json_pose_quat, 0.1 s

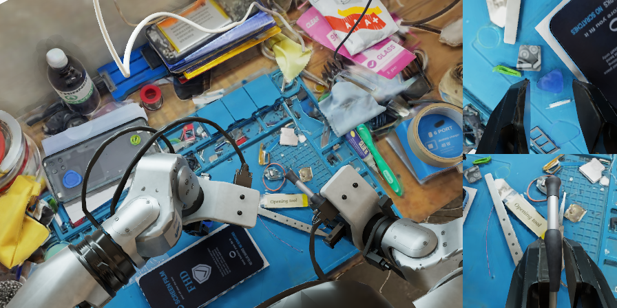R 164 -158 42, 68 18 -71, 26 -96 1, 14. L 234 -12 21, -15 -17 -97, -76 65 1, 34. Camera 104 23 697, 27 -16 -95, -51 -86 0
{"right": {"position": [0.164, -0.158, 0.042], "rotation": [0.047, -0.918, -0.124, -0.375], "gripper": 0.014}, "left": {"position": [0.234, -0.012, 0.021], "rotation": [0.103, 0.417, -0.902, 0.044], "gripper": 0.034}}

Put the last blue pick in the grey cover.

{"right": {"gripper": 0.000}, "left": {"position": [0.232, -0.009, 0.008], "rotation": [0.099, 0.421, -0.901, 0.037], "gripper": 0.033}}
